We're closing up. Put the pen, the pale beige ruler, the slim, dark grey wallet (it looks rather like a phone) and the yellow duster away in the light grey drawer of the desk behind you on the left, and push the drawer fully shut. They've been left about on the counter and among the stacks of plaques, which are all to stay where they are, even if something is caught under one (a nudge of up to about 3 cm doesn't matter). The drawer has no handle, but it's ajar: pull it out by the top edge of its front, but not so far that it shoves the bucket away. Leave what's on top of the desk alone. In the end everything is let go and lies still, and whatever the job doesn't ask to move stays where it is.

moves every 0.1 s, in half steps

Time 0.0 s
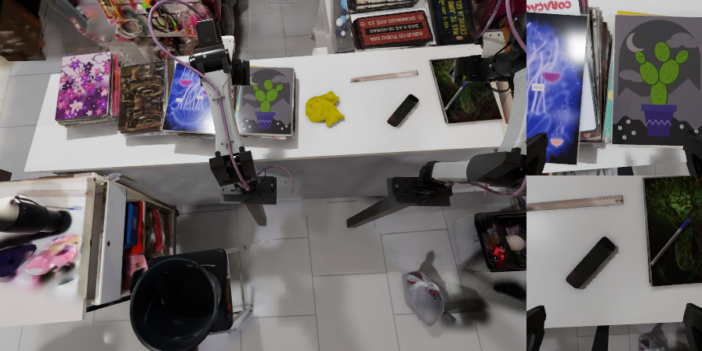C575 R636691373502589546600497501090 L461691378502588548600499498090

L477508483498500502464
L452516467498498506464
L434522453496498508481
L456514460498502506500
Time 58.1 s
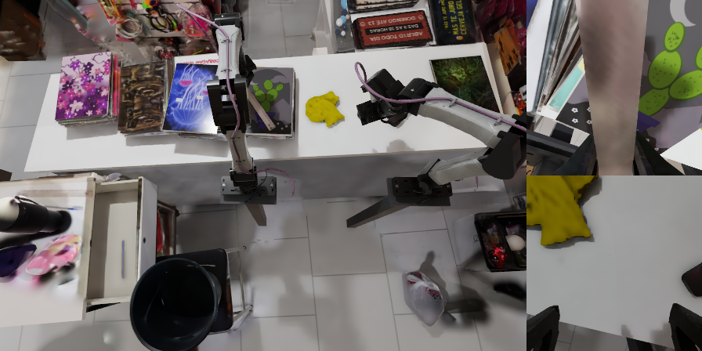C575 R577728364494592538595494529071 L466723388505599488586501551021

R519512521514524503500 L420502492498512506490
R519510523516524503500 L423502488498514506490
R523512523516526503500 L423502486498514506490
R529516524518530503500 L411502483498516506490
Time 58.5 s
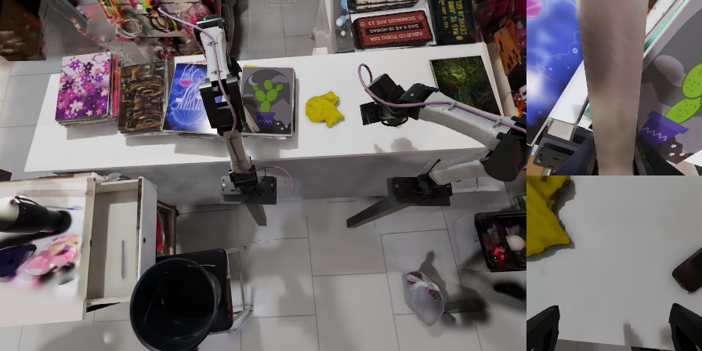C575 R582732366500591542598492517071 L454723386504599488587502549021

R521510521516524503500 L423502486498512506490
R521510523516526503500 L425502480498514506490
R523510525518526503500 L425504476498514506490
R531514524518530501500 L415504472498514506490
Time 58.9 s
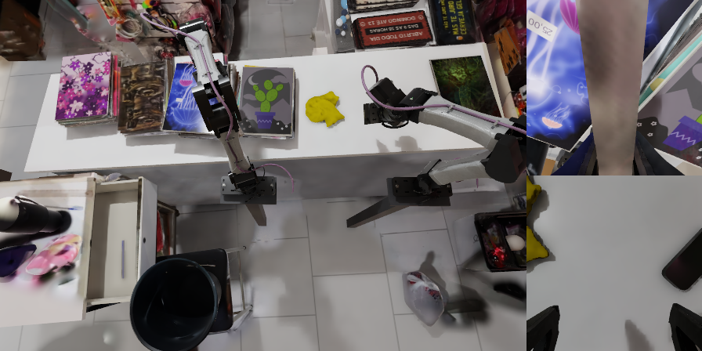C575 R587735367506588546600491504071 L443723382503599488589503546021

R523510521516524501500 L427504474498512506490
R523508521516526503500 L427504470498514506490
R525510523518528503500 L428504464498516506490
R533516522518530501500 L420504458498516506490
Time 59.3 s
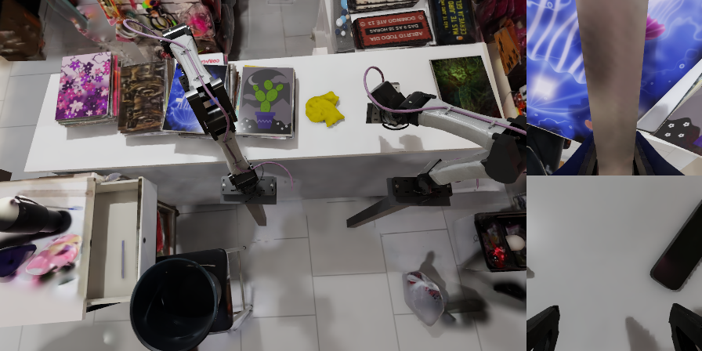C575 R592738368513586549599491491071 L432722378502599488590504544021

R525512519516524501500 L432506464498512506490
R523510521516526501500 L434510461496514506490
R525512523518528501500 L434512457496514504490
R533518524518530499500 L427512448496514504490
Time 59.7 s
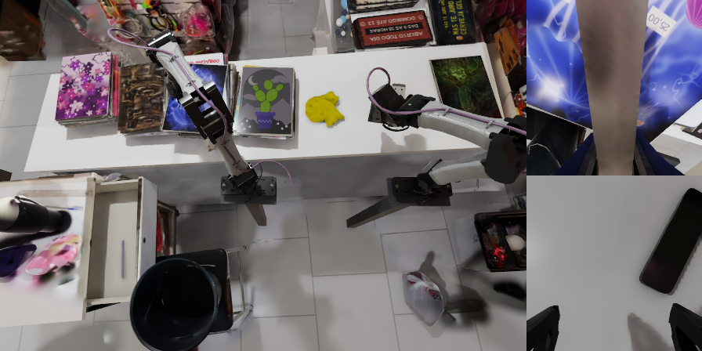C575 R596740370519583552597492478071 L422722371501599487591505541021

R527518517514524497500 L436510457498512506490
R529520518512526497500 L438514455498514506490
R529520520514528499500 L440516451498516506490
R537526520516532497500 L431520442498516504490
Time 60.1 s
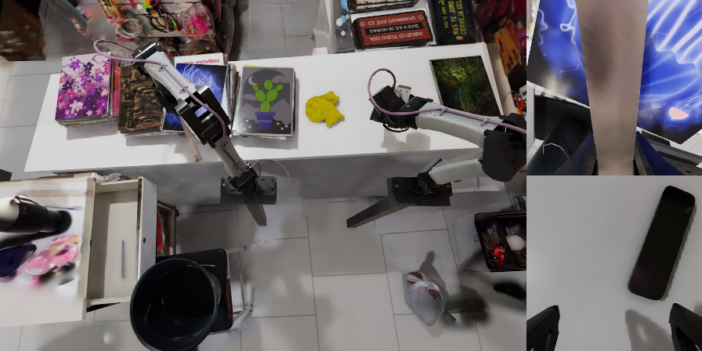C575 R600743371525581553594493467071 L414722364499599487592506538021

R529520516512524497500 L440518453498512506490
R527520517514524497500 L442522453498514506490
R529518520516526497500 L444528451498514506490
R537524520516530497500 L437532441498516504490
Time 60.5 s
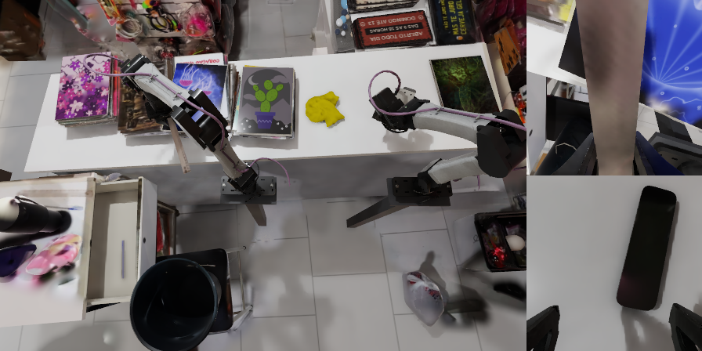C575 R605747373533578553588494453071 L405725354499599486594506535021

R531520516512524497500 L442526451498512506490
R527520515512524497500 L444530453498514506490
R525524515512522497500 L444534451498514506490
R531532514512524495500 L439542441498514506490
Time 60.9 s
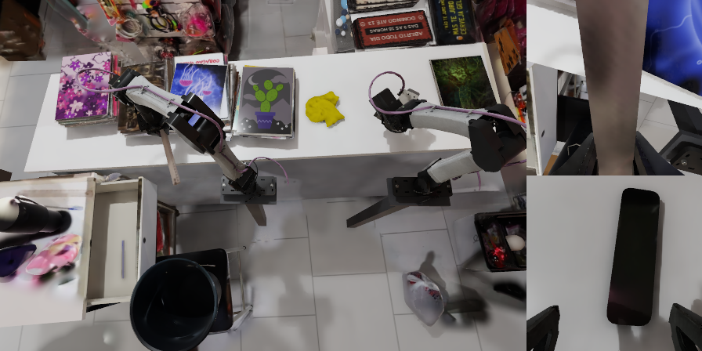C575 R610751374540575552582496443071 L398728346498599486595507532021

R528526509510520495500 L445534449498510506490
R519524511510516497500 L442536451498512506490
R515528513510514497500 L440538451498514506490
R517536511510514497500 L437548441496516504490
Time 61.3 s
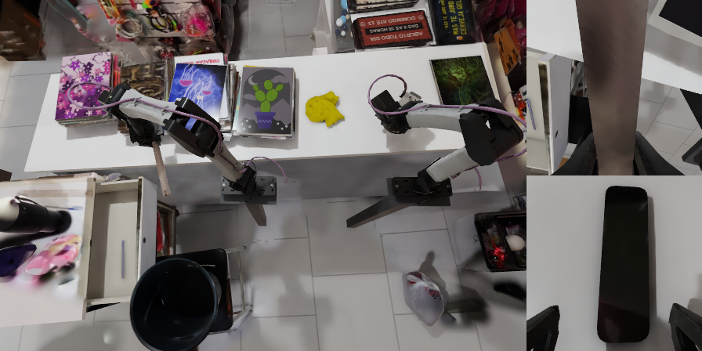C575 R612754375544574551577498437071 L392730339495599487595509529021

R516530509508510494500 L447546447494512502490
R510528509506508496500 L447552447494512500490
R505526510506504496500 L445558447494514500490
R506534506504504496500 L439562439494514500490
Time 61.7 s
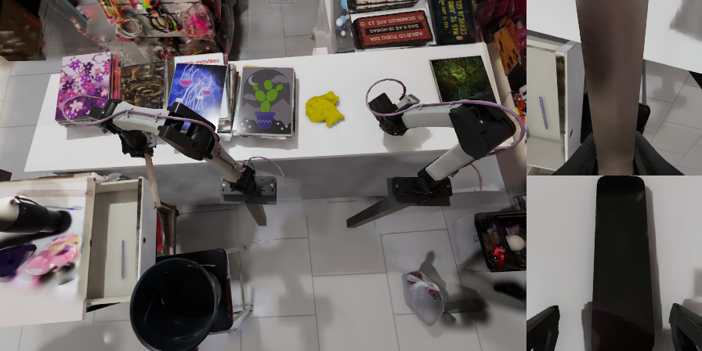C575 R614759375546573551575499434071 L384733330492599487596511526021

R506528504504502496500 L449556445494510498490
R504524504504502496500 L447556447494512500490
R504520506504502496500 L443554447496514500490
R504524506504502494500 L433556436496514502490
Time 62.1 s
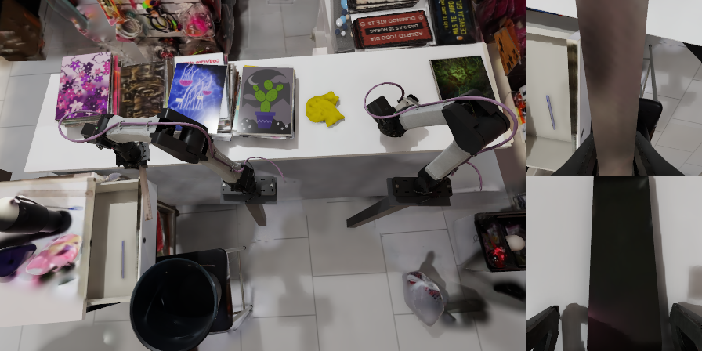C575 R614763375546573551574500433071 L378738321492599486597511523021

R506520502502502494500 L443548447496510502490
R506514502 L439546449498512502490
R504514498 L435544449498512504490
R502514496 L427548438498512504490
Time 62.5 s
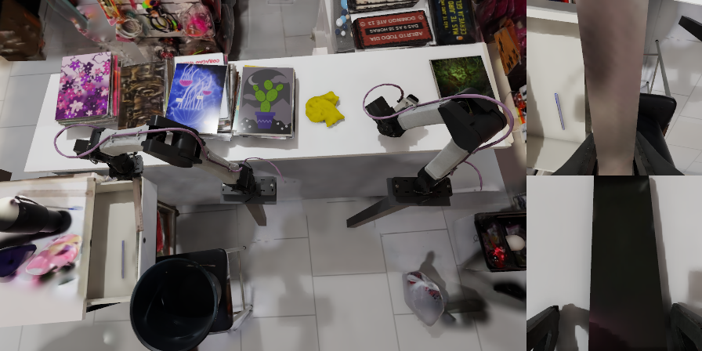C575 R614764376547571552574500433071 L371743312492599486597511519021

R502514496 L441546447498510502490
R502514494 L441546447498512502490
R502514494 L439548447498512502490
R498514492 L431552438498512504490
